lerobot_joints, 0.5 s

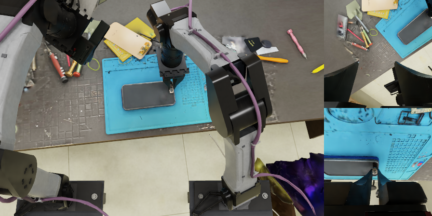R joints 25 122 92 -62 -1 17, 317 -64 38, -4 0 -100, 15 -99 -1, 12. L joints -8 93 96 -71 9 27, 337 173 225, 35 -20 -91, -59 -80 -5, 86. Camera -1 0 852, 29 -4 -96, 0 -100 5
{"right_j1.pos": 25.1, "right_j2.pos": 122.1, "right_j3.pos": 91.9, "right_j4.pos": -62.2, "right_j5.pos": -1.0, "right_j6.pos": 16.9, "right_grip.pos": 13, "left_j1.pos": -8.1, "left_j2.pos": 93.2, "left_j3.pos": 96.4, "left_j4.pos": -70.6, "left_j5.pos": 8.6, "left_j6.pos": 27.3, "left_grip.pos": 99}

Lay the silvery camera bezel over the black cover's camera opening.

{"right_j1.pos": 25.3, "right_j2.pos": 122.4, "right_j3.pos": 91.6, "right_j4.pos": -61.0, "right_j5.pos": -0.7, "right_j6.pos": 17.1, "right_grip.pos": 9, "left_j1.pos": -8.1, "left_j2.pos": 93.2, "left_j3.pos": 96.4, "left_j4.pos": -70.6, "left_j5.pos": 8.6, "left_j6.pos": 27.3, "left_grip.pos": 100}
